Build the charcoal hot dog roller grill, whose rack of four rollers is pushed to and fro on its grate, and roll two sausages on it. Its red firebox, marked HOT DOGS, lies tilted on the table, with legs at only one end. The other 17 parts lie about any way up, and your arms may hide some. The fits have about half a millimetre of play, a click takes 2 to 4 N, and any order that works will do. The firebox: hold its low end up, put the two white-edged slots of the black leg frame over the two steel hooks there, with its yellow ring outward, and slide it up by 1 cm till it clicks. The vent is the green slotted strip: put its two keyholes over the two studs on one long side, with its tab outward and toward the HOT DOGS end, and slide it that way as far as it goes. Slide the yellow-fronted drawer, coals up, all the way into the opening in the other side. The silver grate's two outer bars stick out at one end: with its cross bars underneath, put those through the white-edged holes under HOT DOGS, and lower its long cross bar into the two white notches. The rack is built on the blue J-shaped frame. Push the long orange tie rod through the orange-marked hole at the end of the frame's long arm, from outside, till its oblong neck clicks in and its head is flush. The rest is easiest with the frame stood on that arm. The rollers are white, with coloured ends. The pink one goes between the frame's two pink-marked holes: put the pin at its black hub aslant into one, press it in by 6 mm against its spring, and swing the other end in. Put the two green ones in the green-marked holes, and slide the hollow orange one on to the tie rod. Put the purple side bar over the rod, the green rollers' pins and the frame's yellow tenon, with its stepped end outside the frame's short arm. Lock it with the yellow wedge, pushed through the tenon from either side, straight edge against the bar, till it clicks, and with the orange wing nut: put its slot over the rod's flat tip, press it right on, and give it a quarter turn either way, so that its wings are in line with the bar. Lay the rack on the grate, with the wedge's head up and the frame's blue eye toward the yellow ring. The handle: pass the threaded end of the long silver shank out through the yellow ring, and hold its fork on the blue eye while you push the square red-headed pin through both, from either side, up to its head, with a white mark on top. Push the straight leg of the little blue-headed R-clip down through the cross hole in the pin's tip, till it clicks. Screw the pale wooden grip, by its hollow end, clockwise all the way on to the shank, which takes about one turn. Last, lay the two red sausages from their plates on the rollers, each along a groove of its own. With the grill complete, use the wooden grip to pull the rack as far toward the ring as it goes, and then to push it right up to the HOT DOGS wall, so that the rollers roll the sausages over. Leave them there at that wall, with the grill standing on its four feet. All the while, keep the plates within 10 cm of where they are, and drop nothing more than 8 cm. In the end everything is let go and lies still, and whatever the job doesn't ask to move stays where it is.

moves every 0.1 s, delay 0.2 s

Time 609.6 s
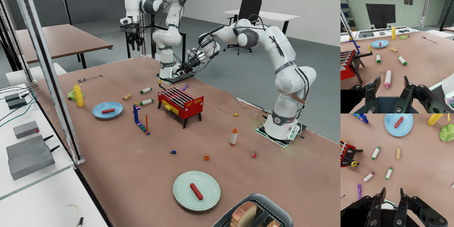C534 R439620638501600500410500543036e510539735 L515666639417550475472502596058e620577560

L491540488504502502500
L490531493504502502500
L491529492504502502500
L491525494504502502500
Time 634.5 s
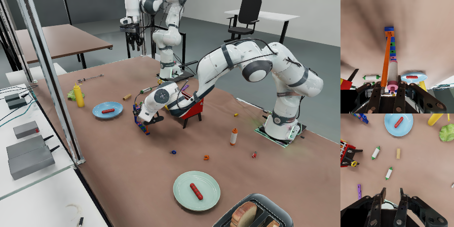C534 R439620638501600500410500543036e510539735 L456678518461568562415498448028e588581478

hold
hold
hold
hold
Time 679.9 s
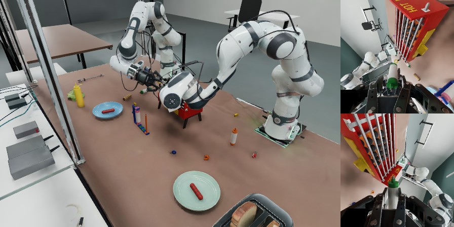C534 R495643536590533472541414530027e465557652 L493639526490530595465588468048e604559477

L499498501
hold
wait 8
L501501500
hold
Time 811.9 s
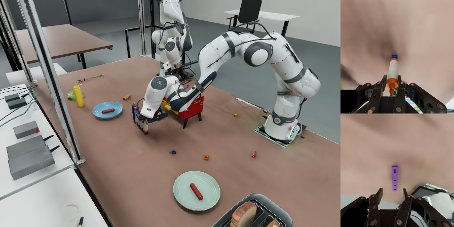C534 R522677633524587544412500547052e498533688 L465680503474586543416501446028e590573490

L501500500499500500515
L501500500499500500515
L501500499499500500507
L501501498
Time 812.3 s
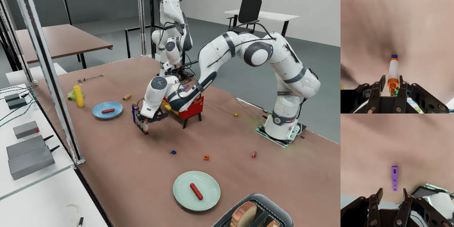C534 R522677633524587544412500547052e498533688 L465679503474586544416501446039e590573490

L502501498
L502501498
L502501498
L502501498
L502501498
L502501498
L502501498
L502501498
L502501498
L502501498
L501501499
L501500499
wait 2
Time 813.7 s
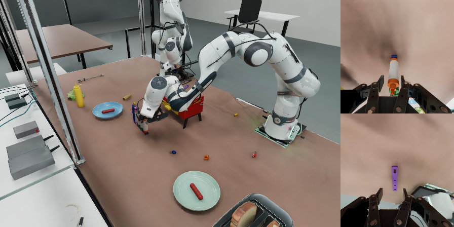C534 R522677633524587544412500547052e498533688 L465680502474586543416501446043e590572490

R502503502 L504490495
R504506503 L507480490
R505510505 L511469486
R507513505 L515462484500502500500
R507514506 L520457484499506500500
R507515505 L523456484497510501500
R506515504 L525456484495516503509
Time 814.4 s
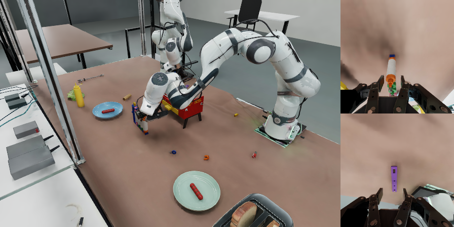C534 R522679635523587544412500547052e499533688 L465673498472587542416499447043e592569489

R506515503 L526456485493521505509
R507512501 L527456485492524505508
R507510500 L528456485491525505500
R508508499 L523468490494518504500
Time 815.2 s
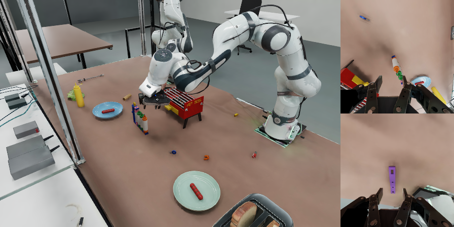C534 R522682637522588543412499547052e499533688 L474649489478590537403485480051e603557488

R508507498 L527468485493519503500
R507507498 L524473488495517502500
R506505498 L527470487494518502500
R504502497 L529469485493519502500
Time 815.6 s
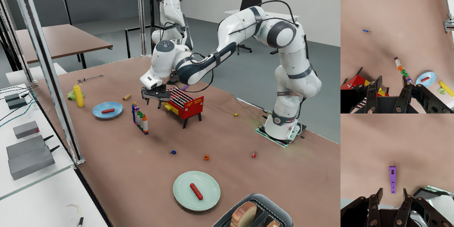C534 R523683637523587543412500547052e498533687 L480641484482592533402481498051e607553487

R503499495 L526473487494517502500
R502498495 L529470486494517502500
R501497495 L532469485494518502500
R501497495 L530473486494517501500
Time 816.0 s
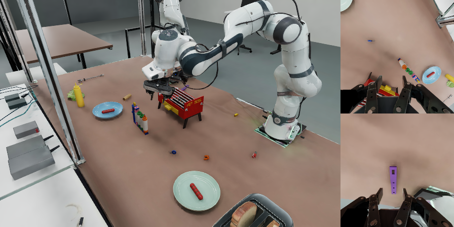C534 R523684638523587544412500547052e498534685 L486633479485594529403479516051e612549488

R501497495 L532471485494518501500
R501497495 L534470484493519500500
R501497496 L532472485494518500500
R501497496 L535477481493520500500
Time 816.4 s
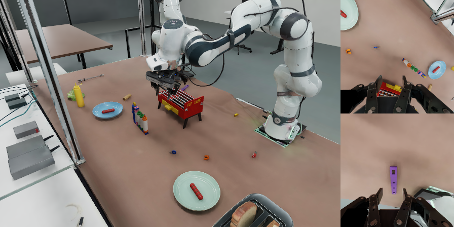C534 R523684637523587544412500547052e498534685 L493625474488596525408480533051e617546488

R501498497 L538484478492522500500
R501498497 L537502476492524500500
R501498498 L535518476493524499500
R501498498 L528521483495519499500
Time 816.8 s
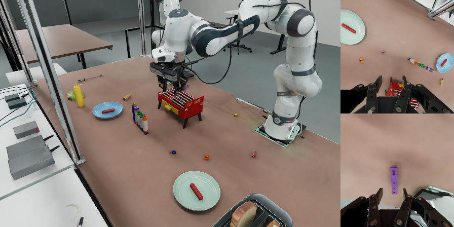C534 R524684637523587544412500547052e498534685 L501618467492598518416483552051e622543488

R501498498 L523529486496518499500
R501498498 L519533487496518500500
R501498498 L519535487496518500500
R501498498 L521537487496519500500
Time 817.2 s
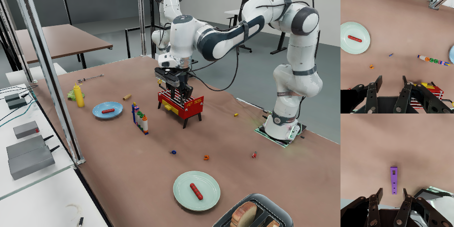C534 R524684637523587544412500547052e498534685 L509625461497599513428489568051e625541488

L523538486496520500500
L522534487496519500500
L524534488496519500500
L525534489497520499500
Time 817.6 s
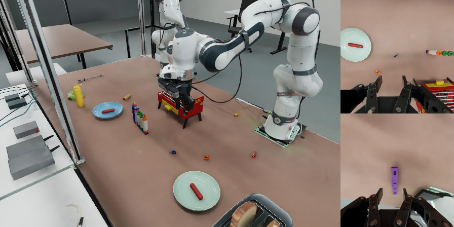C534 R524684636524587543412501547052e497534685 L515638457500600509442493581051e625541488

L524530491497519499500
L525530491498520499500
L526531491498521499500
L524527493498518500500
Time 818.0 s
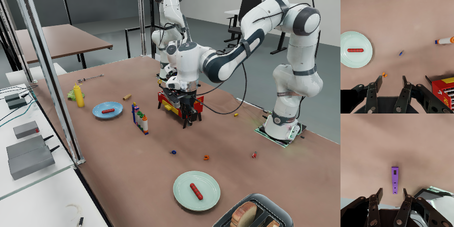C534 R524684636524587544412501547052e497534684 L521649453504600505458497591051e625541487

L527528493498519499500
L529529494498520499500
L526524495499518499500
L528525496499519499500
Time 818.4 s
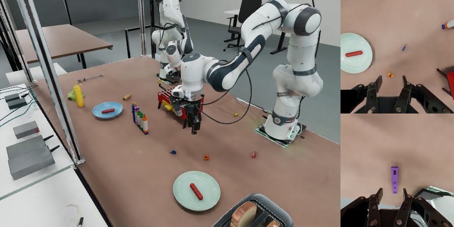C534 R524684636524586544412500547052e497534684 L528659451507600502476499597051e625541487

L530526496499521499500
L525520497500518499500
L526519499500518499500
L524516499500517499500
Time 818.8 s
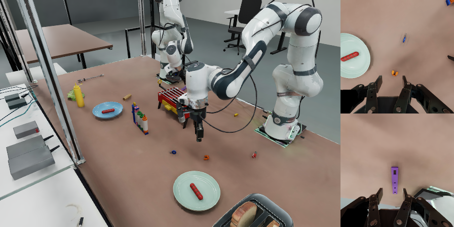C534 R524684636524586544412500547052e497534684 L536669449510600500495501600051e626541486

L523515499500516499500
L516508500500511500500
L514506500500509500500
L512503500500509501500
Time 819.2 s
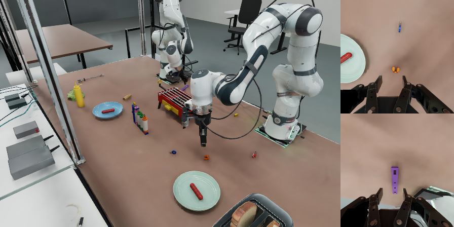C534 R524684636524586544412500547052e497534684 L542676449512599498511500599051e626541486

L512503500500509501500
L512502500500508501500
L511501499500506501500
L509501499500506500500
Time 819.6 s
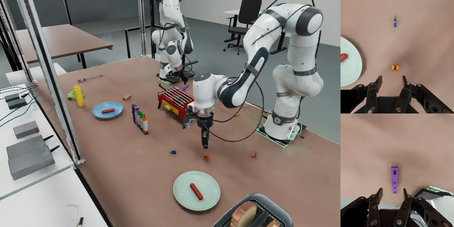C534 R524684636524586544412500547052e497534684 L545679449513599498518500598051e626541486

L509500499500506500500
L508501500500506501500
L507500500500505501500
L505498499500504501500
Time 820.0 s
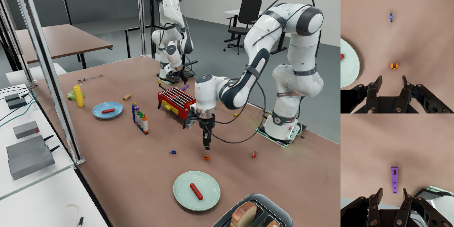C534 R524684636524586544412500547052e497534684 L548681449513599497524500597051e626541485

L503496499
L502494499
L501494499
L501494499
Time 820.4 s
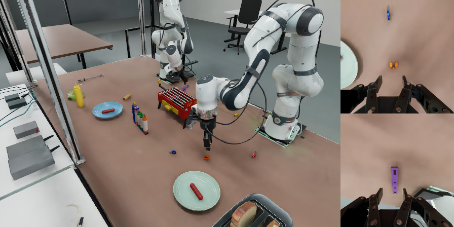C534 R524684636524586544412500547052e497534684 L549682450514599497526500597051e626541485

L501494499
L501494499
L501494499
L502495499
L502496500
L501498501
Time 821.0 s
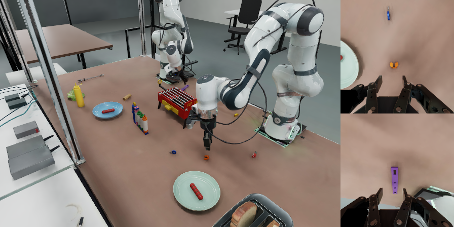C534 R524684636524586544412500547052e497534684 L549681449513599496527500596051e627541486

hold
hold
hold
hold
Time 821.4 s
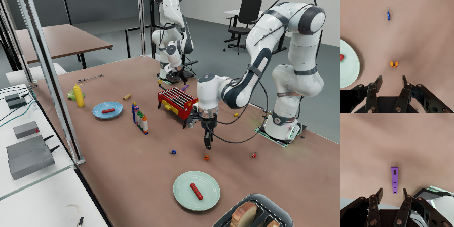C534 R524684636524586544412500547052e497534684 L550680449513599496527500596051e628540486

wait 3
R502509505
R504517509
R506525513
R507531516
R506528514
R506526513
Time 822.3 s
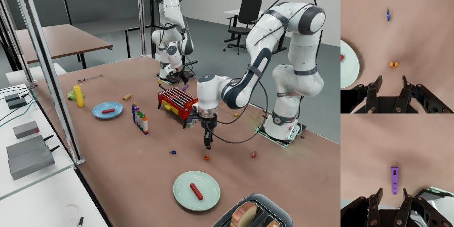C534 R525686638524587544412500547052e497534683 L549680449512599496528500596051e628540486

R506523511
R506521510
R505517509
R504515509
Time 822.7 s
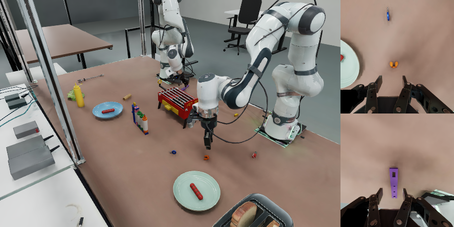C534 R526692640524586544412500547052e495536678 L549680449512599496528500596051e628540486

R503514508
R503514508
R503514508
R503514509
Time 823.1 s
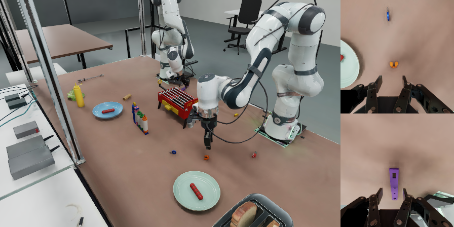C534 R527695642524586545412500547052e494537675 L549680449512599496528500596051e628540486

R502513508
R502512507
R501510506
R501509506
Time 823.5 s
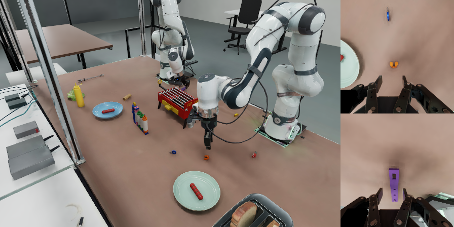C534 R528697643525586544412501548052e494537673 L549680449512599496528500596051e628540486

R500508505
R500507505
R500507505
R500507505
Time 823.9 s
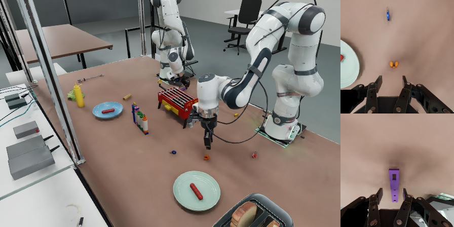C534 R528697643525586545412501548052e494538672 L549680449512599496528500596051e628540486

R500507505
R500507505
R500506505
R499504504
R499502502
hold
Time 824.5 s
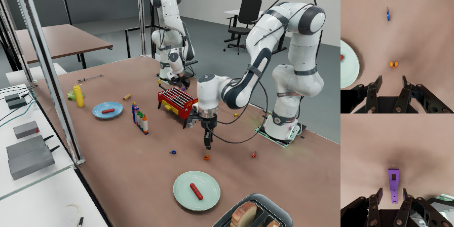C534 R528699644524587544412500547052e494538672 L550680449512599496528500596051e628540486

R498500499
R498499498
R498499498
R498499499
R498499499
R498499499
R498499499
R498499499
R498499499
R498499499
R499499499
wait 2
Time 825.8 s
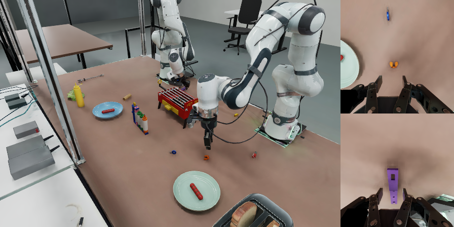C534 R528699644524587544412500548052e494538671 L550680449513599496528500596051e628540486

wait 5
R500499499
R499500498
R499500498
R500499498
R500499499
hold
R500499499500500500460
R500499499500500500460
R500499499500500500460
R500499499500500500464
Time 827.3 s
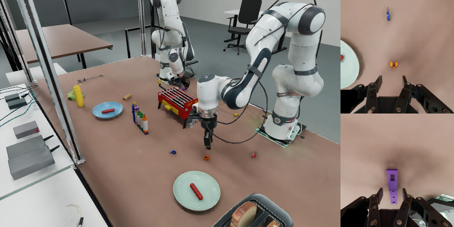C534 R528699644524587544412500548043e494538671 L549680449512599496528500596051e628540486

R500499499500500500478
R500500499500500500479
R500500499500500500479
hold
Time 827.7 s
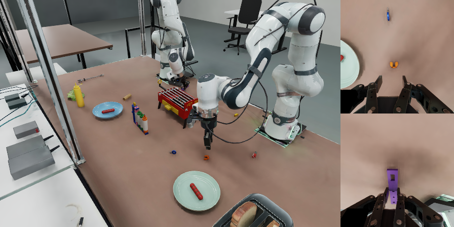C534 R528699644524587544412500548021e494538672 L549680449512599496528500596051e628540486

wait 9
R500487499
R500475499
R499458496
R498444493
R498431490
R498423490498502500490
R498418494497502500490
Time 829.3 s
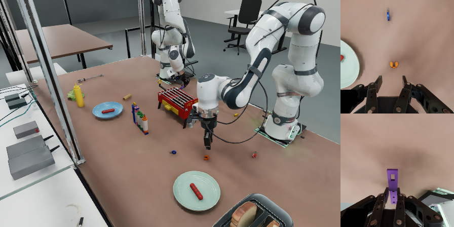C534 R528690642524585546412499547021e497536680 L549680449512599496527500596051e628540486

R498417498497502500490
R499418502497503499490
R501420506497503499490
R504430500497506499490
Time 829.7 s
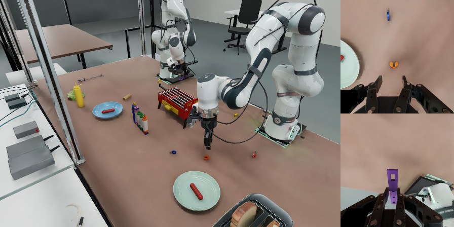C534 R527668640523586546411498546021e504533700 L549680449512599496527500596051e628540486

R507438492496509499490
R508455477496514499490
R508468466496517499490
R507479463498517498490
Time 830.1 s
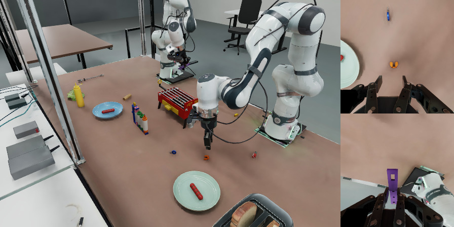C534 R526648639523588543413498550021e509534716 L549680449512599496527500596051e628540486

R505486458499518498490
R503490452499519497490
R503493447499520497490
R503495444499521496490
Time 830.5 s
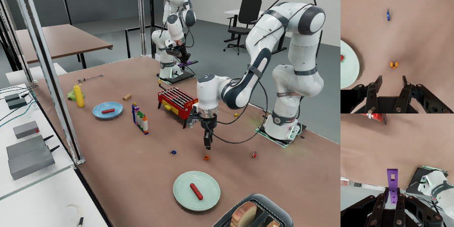C534 R526640629526590535422498563021e509534717 L549680449512599496527500596051e628540486

R502496443500521496490
R502496444500520496490
R500496444500520496490
R499497443500520496490
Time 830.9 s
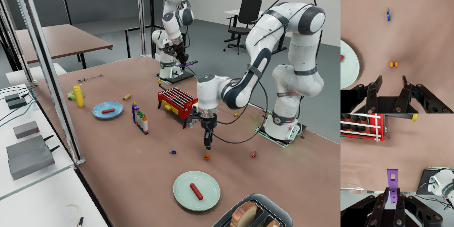C534 R525638615531591526435500576021e507533710 L549680449512599496527500596051e628540486

R498497445500520496490
R495497445500520496490
R493498445500520496490
R492498447500519496490
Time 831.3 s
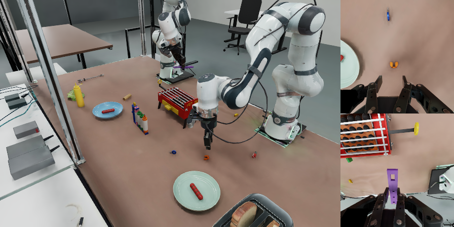C534 R522636601535592519451501587021e503532702 L549680449512599496527500596051e628540486

R490499447500519496490
R488499447500519496490
R487500449500519496490
R484500449500519496490
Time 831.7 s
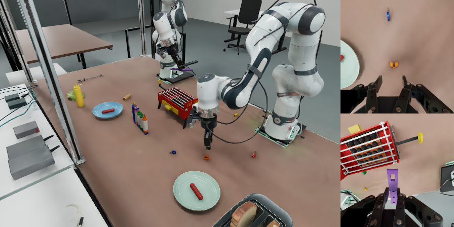C534 R518635588539592510469502595021e499532694 L549680449512599496527500596051e628540486

R482501449500519497490
R481501451500518497490
R478502451500518497490
R475503451500519497490
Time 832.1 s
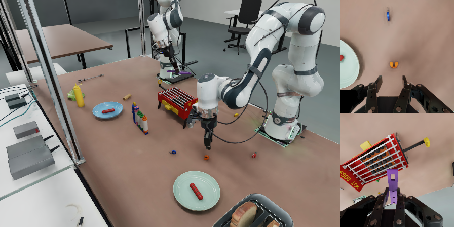C534 R513635575542591502488504599021e495533687 L549680449513599496527500596051e628540486

R473504453501518498490
R471505454501518498490
R470505454501519498490
R470505455500518497490
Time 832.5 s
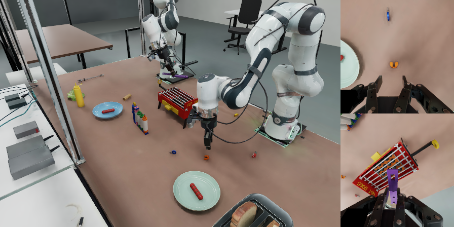C534 R506635563542590493506504600021e490535681 L549680449513599496527500596051e628540486

R468505456500519497490
R466506456500519497490
R466506458500518497490
R465507458500518497490
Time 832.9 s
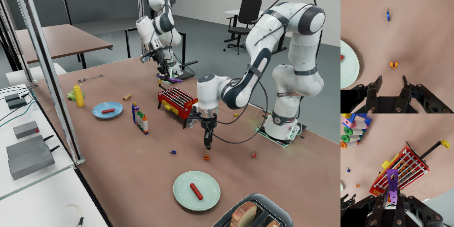C534 R497636552542590486525504597021e485537674 L549680449513599496527500596051e628540486

R464508458500519497490
R464508460500518497490
R463508461500519497490
R462508461500519497490
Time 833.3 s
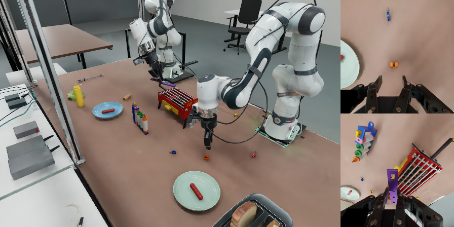C534 R487637542540589478543504590021e480540669 L549680449513599496527500596051e628540486

R462508462500518497490
R461509463500518497490
R460510463500519497490
R463510465499518498490
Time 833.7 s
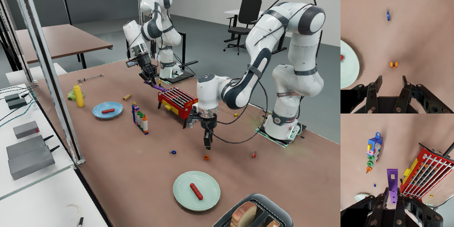C534 R477639533537588471559502581021e476544664 L549680449513599496527500596051e628540486

R462511466499518498490
R461512467499518497490
R470509473499514498490
R473515476499512498490
